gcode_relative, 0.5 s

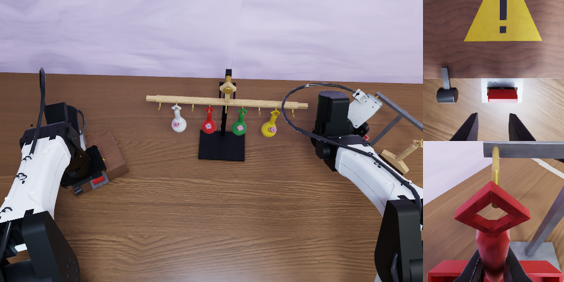R 509 -327 175, 58 -70 -42, -76 -65 3, 14. L 355 356 111, 10 6 -99, 49 -87 -1, 26. Camera 66 59 849, 47 -1 -88, 1 -100 2

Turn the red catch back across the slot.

T1 G91 G1 X0.0 Y0.0 Z0.0 A0.0 B0.0 C0.0 S0.0
T2 G91 G1 X2.5 Y-2.4 Z1.1 A-0.4 B0.4 C0.1 S26.1
